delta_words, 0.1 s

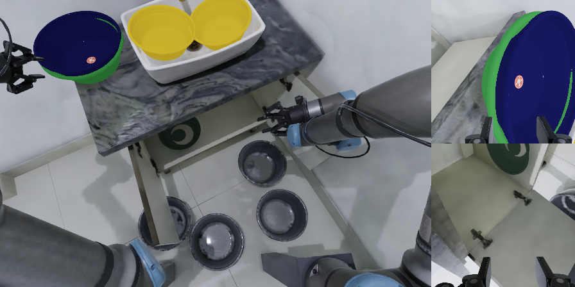R 182 814 410, -85 53 -3, 43 65 -63, 48. L -541 576 487, 20 74 65, 25 -68 69, 47. Camera 752, 0 93 38, 100 0 0

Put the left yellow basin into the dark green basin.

R up 1 away 2 tipaway 0 L right 0 tipaway 0 open 1
